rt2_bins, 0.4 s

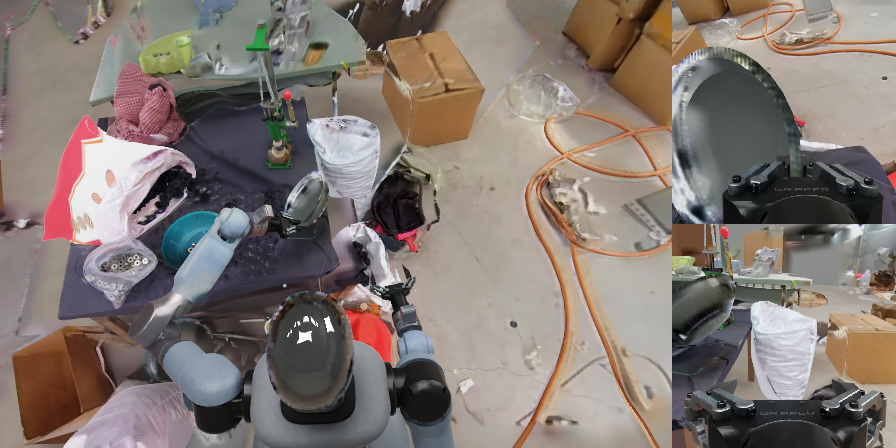R 428 -215 136, 96 14 -24, 15 -99 3, 103. L 601 57 142, 34 -66 -67, -94 -26 -21, 13. Camera -143 -44 1360, 52 -1 -85, -5 -100 -2

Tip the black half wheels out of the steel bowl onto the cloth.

0 128 128 128 128 128 128 0 77 154 94 211 105 94 255
